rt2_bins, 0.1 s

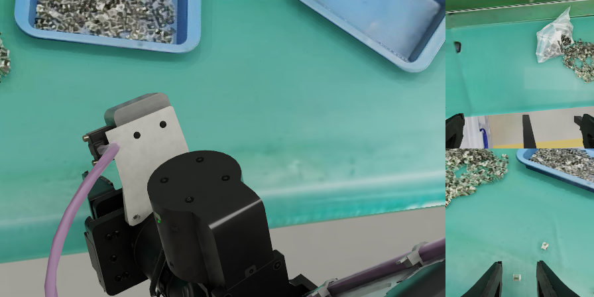R 284 -80 34, 74 33 -58, 41 -91 0, 26. L 275 277 316, 49 1 -87, 2 -100 -1, 90. Camera 3 3 714, 40 -23 -89, -9 -97 21

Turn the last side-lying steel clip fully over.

0 129 122 129 129 127 142 181 128 128 128 128 128 128 0
